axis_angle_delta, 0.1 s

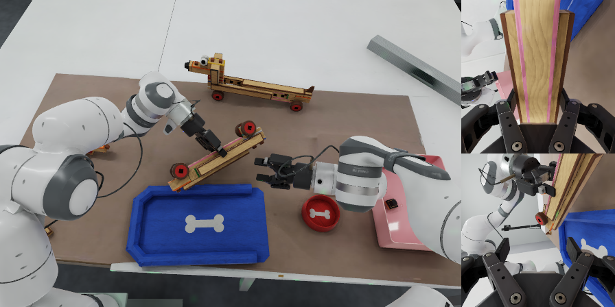R 408 -66 204, 18 97 -17, -9 -16 -98, 85. L 502 45 119, -47 -71 -52, 43 32 -84, 64. Camera 0 -1 975, 51 1 -86, 6 -100 2

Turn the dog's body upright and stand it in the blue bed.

right position: 0.5 0.4 -0.2; rotation: 0.28 -0.89 -0.35 1.0; gripper: 8.6
left position: -3.4 -0.8 4.0; rotation: -0.54 0.69 0.49 14.5; gripper: 2.4
